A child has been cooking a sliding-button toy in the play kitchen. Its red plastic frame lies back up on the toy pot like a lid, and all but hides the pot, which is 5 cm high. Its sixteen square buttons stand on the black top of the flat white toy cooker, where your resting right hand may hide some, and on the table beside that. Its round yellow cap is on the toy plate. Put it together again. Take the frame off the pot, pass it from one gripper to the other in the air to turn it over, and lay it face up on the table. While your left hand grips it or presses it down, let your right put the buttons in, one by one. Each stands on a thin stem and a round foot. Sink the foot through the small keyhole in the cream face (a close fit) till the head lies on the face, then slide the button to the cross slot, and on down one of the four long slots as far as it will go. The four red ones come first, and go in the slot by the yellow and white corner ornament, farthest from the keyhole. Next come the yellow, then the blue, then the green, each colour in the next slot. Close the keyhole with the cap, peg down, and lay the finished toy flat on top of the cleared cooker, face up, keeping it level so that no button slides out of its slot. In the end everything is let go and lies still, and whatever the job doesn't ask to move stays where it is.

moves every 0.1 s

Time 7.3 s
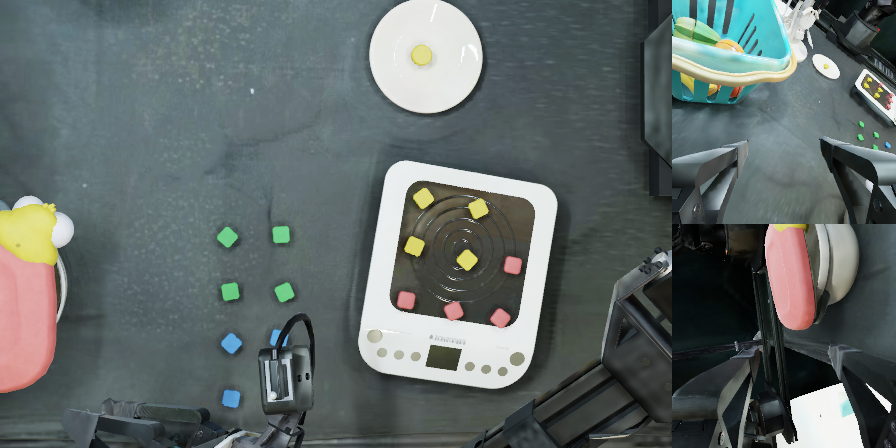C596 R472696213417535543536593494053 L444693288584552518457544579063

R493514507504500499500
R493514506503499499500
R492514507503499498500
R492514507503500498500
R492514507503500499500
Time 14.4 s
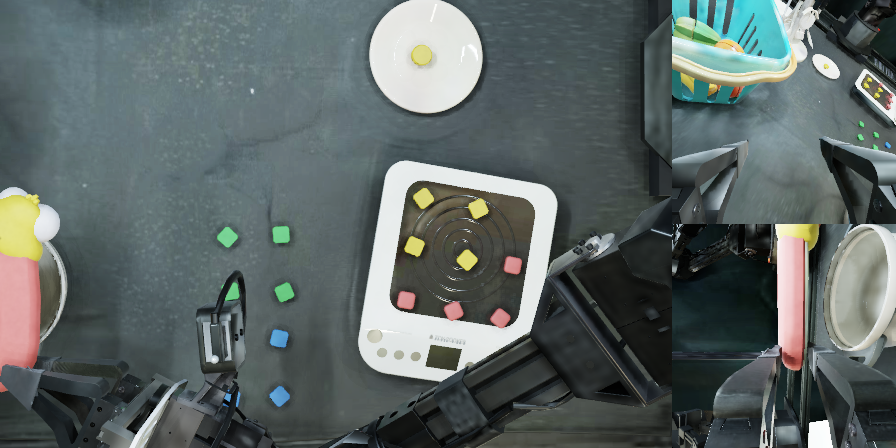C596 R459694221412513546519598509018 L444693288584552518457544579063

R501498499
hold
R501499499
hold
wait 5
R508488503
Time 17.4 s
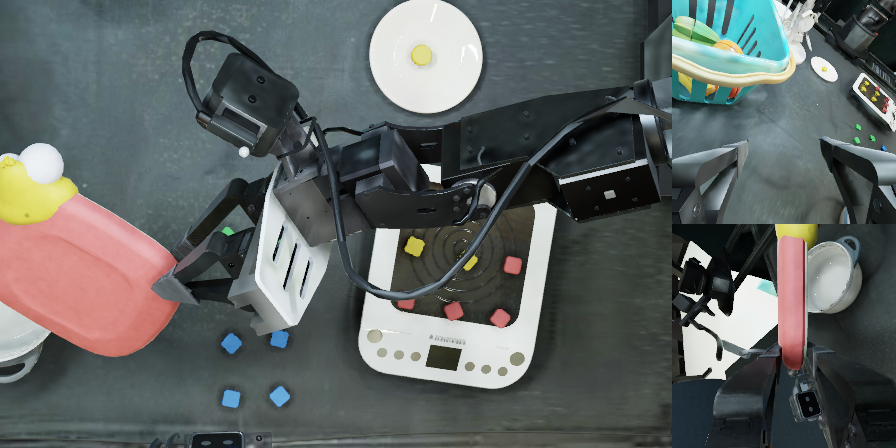C596 R488675239421554471524570567018 L446692287585549517457548576063

R514505517510485488490 L514490482483499487500
R512500516510485489490 L514492481482500488500
R510499516511485489490 L513493481482501490500
R510499515511486489490 L512493481482502490500
R510499515511486489490 L511493481482502491500
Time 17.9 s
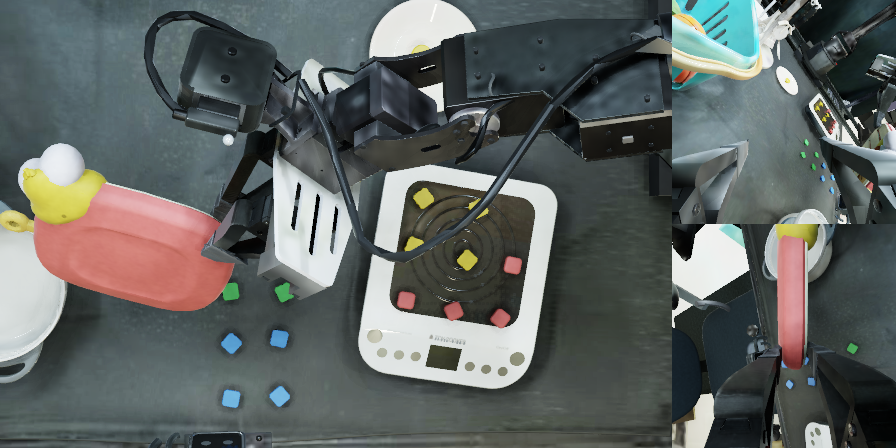C596 R495675245439571466515552584018 L453687279593536506468576556063

R509498515510487489490 L512493481481502492500
R509498515510488488490 L511493481481502493500
R508499515511488488490 L511493482480503494500
R508502514511488487490 L512490483480503493500
R508504513511488486490 L513489484480503493500
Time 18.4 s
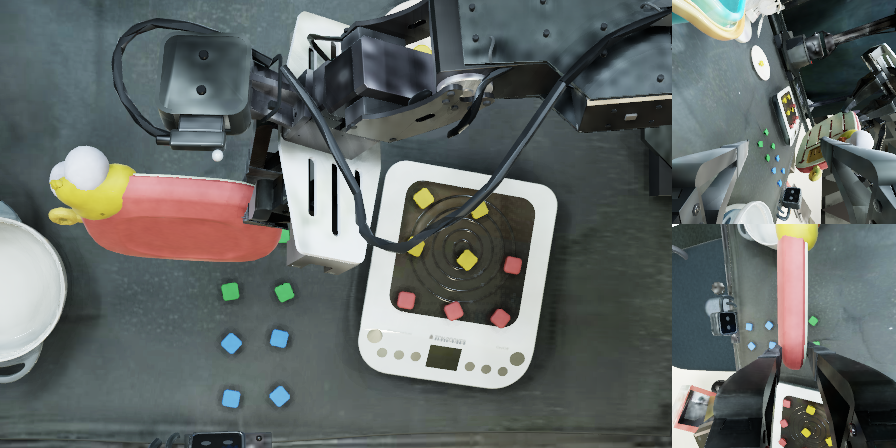C596 R502671251458586470501533594018 L458685271596526493477593529063

R508505513511489485490 L514487485480503494500
R508505514512490485490 L513486484480504494500
R508505513512491484490 L513487484480505495500
R508504511512490484490 L514487484479505495500
R508505508511491484490 L518490485485504496500
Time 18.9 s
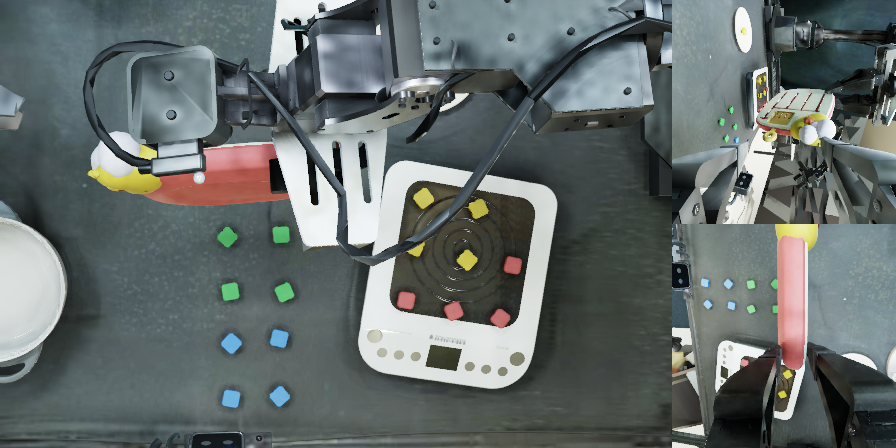C596 R508669259479597485489513599018 L464681265597516482483599498063

R506505505509493486490 L520492488490503497500
R504506504507495488490 L520494489494502498500
R501507501503497491490 L513494494496501498500
R500507501503498492490 L511495496
R500507500503499492490 L510495497
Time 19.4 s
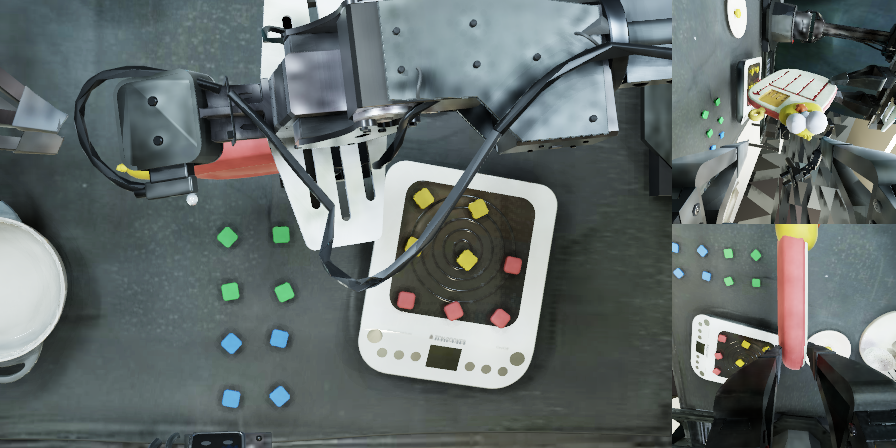C596 R511669262492600495483504598018 L471681262597514478484598490063

R500507499502499492490 L511495497
R500508499502499493490 L509496497
R499507499502499494490 L509495496
R499508499502499493490 L508495497501500497500
R499508498502499493490 L508495496501500497500
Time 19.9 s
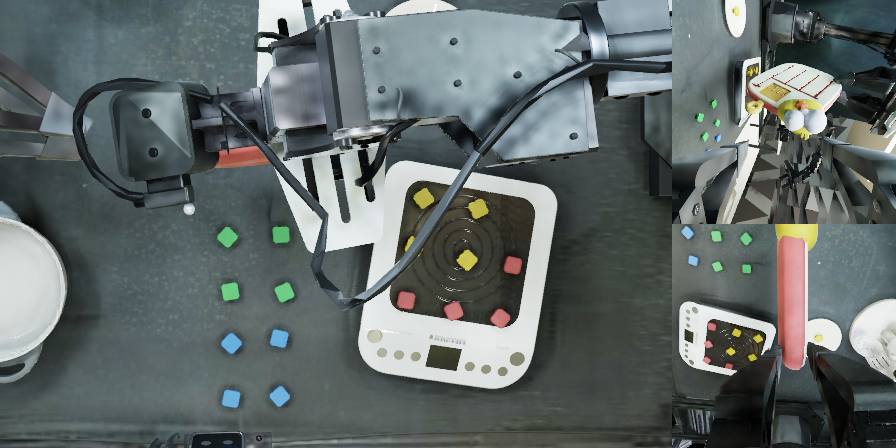C596 R512668263498600500480499598018 L475681261597514478484598489063

R498508498501499494490 L506494498501500497500
R498508497499500496490 L503493499
R497509496499501497490 L501494500
R497508496498501497490 L501494500
R497509496499501497490 L500494500
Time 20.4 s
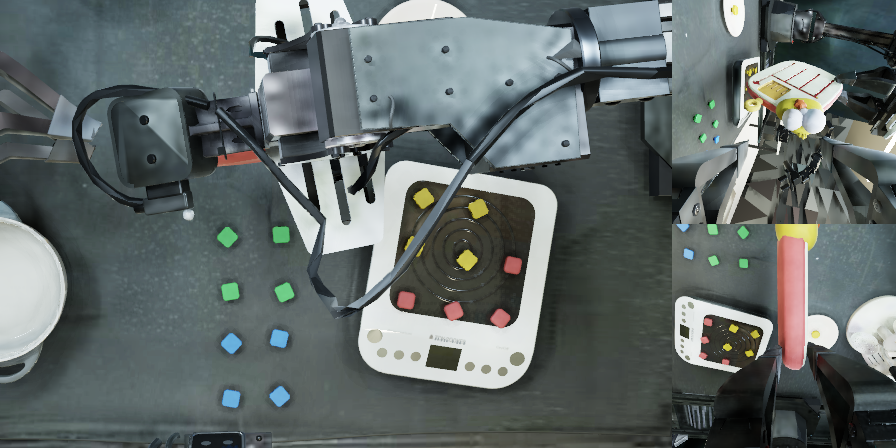C596 R513668263500600502479498598018 L476681260597513478484598489063

R497508496498501497490 L500494500
R497507497 L500494500
R498503498 L500495499
R499502499 L500496500
L500498500
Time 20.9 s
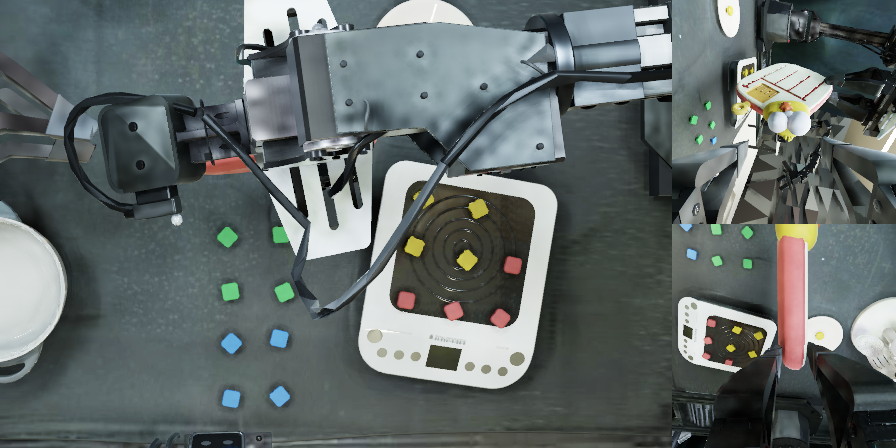C596 R512670262502600500479500598018 L476680261597512479486598490063

hold
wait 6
L508502497502500500500
L517503496504500499500
L521505494504500499500
L520506495
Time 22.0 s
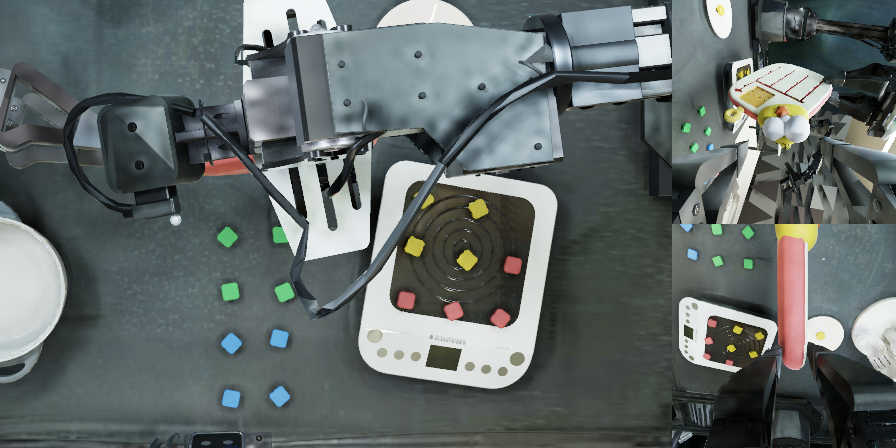C596 R512670262503600500479501598018 L481680259597511479488599495063

L513504497
L511504498
L511503498
L511504498
L507503498
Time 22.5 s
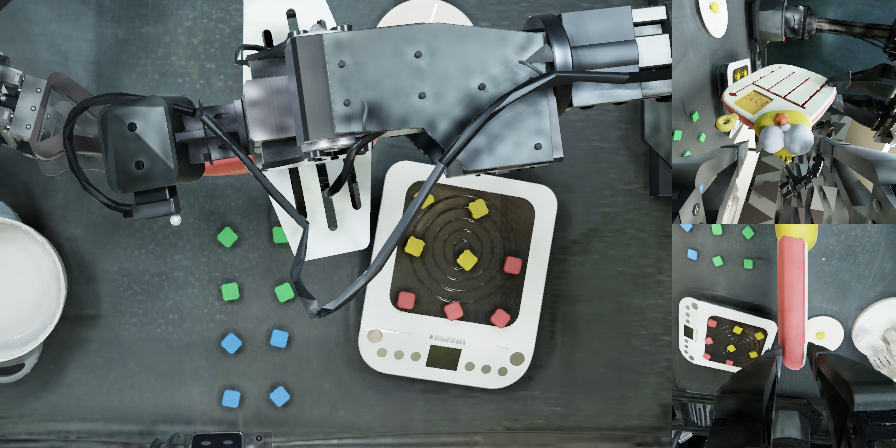C596 R512670262503600500479501598018 L486681258597510479488599495063

L506504499
L507503499
L508503498
L509503498
L506504498
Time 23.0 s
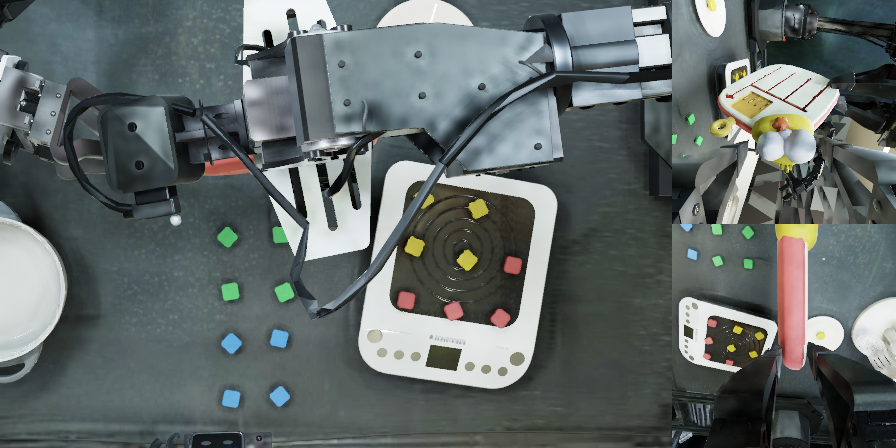C596 R512670262503600500479501598018 L489681257597510479488599495063

L503503500500500501460
L501503500500500501460
L501503500500500501460
L501503499500500501460
L501503500500500501460
